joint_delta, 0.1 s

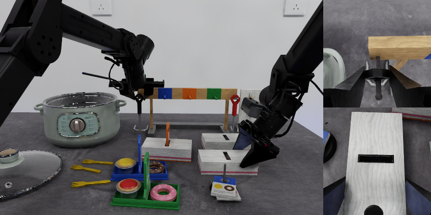R joints 2 113 70 -45 -35 -88, 345 -200 31, 0 58 -82, 100 0 0, 72. L joints -26 133 120 -35 -17 -19, 568 84 137, 70 -1 -71, -1 -100 0, 30. Camera -224 -15 309, 97 3 -25, 3 -100 0

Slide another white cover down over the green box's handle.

R500500500500500500459 L501505507497508501513
